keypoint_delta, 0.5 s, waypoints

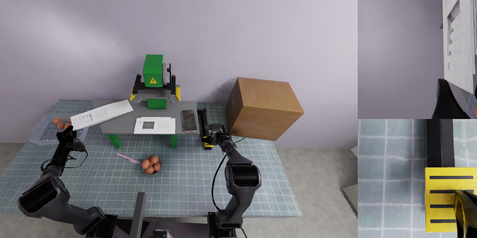R 223 808 485, -1 88 47, 100 0 2, 0. L -548 678 459, -8 -1 100, -2 100 1, 32. Camera 893, 2 78 63, 100 -3 0

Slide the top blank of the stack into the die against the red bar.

R500500500500500500500500500 L495503508496508499495499501
